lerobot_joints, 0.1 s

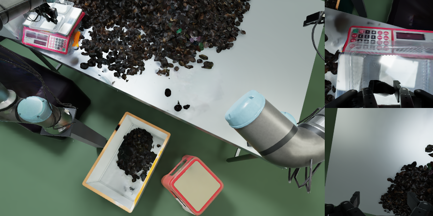R joints 45 -126 111 -95 -70 -42, 375 -616 422, 47 2 -88, -2 100 1, 88. L joints 89 -73 99 -116 -90 7, 582 675 141, 0 0 -100, 14 99 0, 40. Camera -234 -26 1009, 33 1 -94, 7 -100 1
{"right_j1.pos": 44.5, "right_j2.pos": -126.4, "right_j3.pos": 110.9, "right_j4.pos": -94.7, "right_j5.pos": -69.8, "right_j6.pos": -42.5, "right_grip.pos": 100, "left_j1.pos": 88.7, "left_j2.pos": -72.5, "left_j3.pos": 98.8, "left_j4.pos": -116.4, "left_j5.pos": -89.9, "left_j6.pos": 6.8, "left_grip.pos": 46}

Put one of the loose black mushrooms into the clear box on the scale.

{"right_j1.pos": 44.5, "right_j2.pos": -126.4, "right_j3.pos": 110.9, "right_j4.pos": -94.7, "right_j5.pos": -69.8, "right_j6.pos": -42.5, "right_grip.pos": 100, "left_j1.pos": 88.7, "left_j2.pos": -72.2, "left_j3.pos": 99.2, "left_j4.pos": -117.0, "left_j5.pos": -89.9, "left_j6.pos": 6.8, "left_grip.pos": 47}
